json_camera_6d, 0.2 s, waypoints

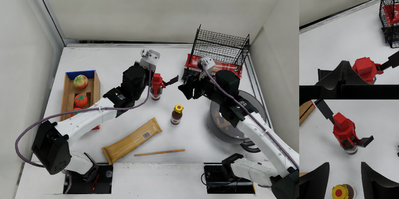R 143 -63 825, -63 -48 61, 77 -45 45, 45. L -3 -131 851, 34 -71 62, 92 40 -5, 0. Camera 951, 1 -49 -87
{"right": {"position": [0.143, -0.063, 0.825], "rotation": [-0.065, -0.753, -0.654, 0.772, -0.454, 0.445], "gripper": 0.045}, "left": {"position": [-0.003, -0.131, 0.851], "rotation": [0.211, -0.586, -0.783, 0.916, 0.398, -0.051], "gripper": 0.000}}

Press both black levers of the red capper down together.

{"right": {"position": [0.151, -0.054, 0.832], "rotation": [-0.101, -0.893, -0.439, 0.871, -0.293, 0.395], "gripper": 0.035}, "left": {"position": [-0.010, -0.125, 0.870], "rotation": [0.371, -0.708, -0.601, 0.835, 0.537, -0.117], "gripper": 0.000}}
